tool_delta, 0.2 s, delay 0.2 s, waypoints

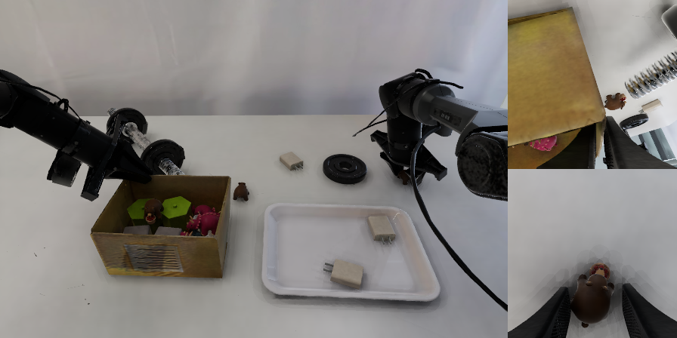R 319 439 560, 35 92 19, 50 -2 -87, 40. L -198 362 467, 66 73 17, 6 -27 96, 6. Camera 457, -1 60 80, 100 1 0

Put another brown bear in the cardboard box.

R502498500502501501487 L499500500499500501495
